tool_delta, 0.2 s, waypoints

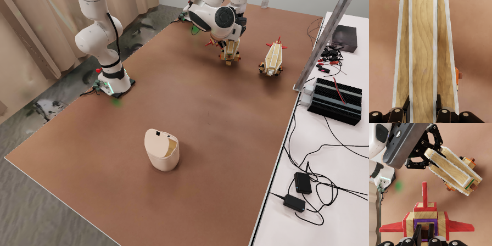R 150 551 996, 8 64 77, 48 65 -59, 13. L 280 679 1201, 0 100 0, -97 0 24, 32. Camera 848, -3 78 62, 100 3 0

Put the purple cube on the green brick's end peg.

R501500500501499501487 L501500501500501500468
